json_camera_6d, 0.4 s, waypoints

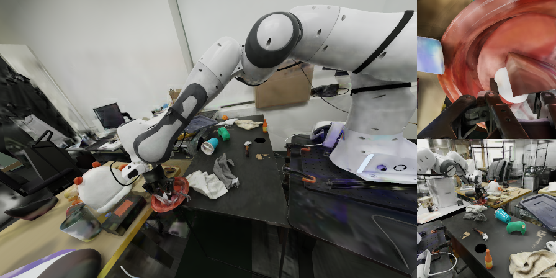R -189 255 516, 22 90 38, 97 -17 -15, 35. Camera 463, -22 -86 -46
{"arm": {"position": [-0.189, 0.255, 0.516], "rotation": [0.065, -0.404, 0.912, 0.974, -0.174, -0.147], "gripper": 0.035}}

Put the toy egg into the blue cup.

{"arm": {"position": [-0.220, 0.211, 0.504], "rotation": [0.062, -0.405, 0.912, 0.974, -0.176, -0.144], "gripper": 0.000}}
